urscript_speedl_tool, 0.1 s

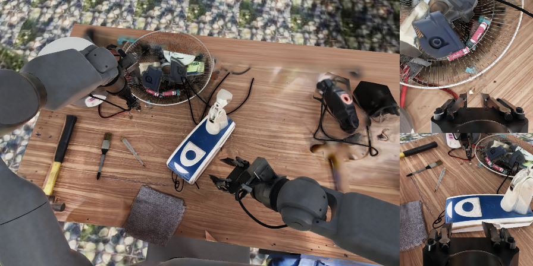R 47 773 208, -53 73 43, 64 2 76, 55. L -227 889 470, 14 98 11, 64 -1 -77, 23. Camera 927, 0 93 38, 100 0 0

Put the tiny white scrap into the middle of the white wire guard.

speedl(in_tool([-0.128, 0.121, -0.169, 0.02, 0.02, -0.08]), a=5) # right
rq_move(54) # right
speedl(in_tool([-0.007, 0.005, 0.021, 0.02, -0.02, 0.01]), a=5) # left
rq_move(191) # left
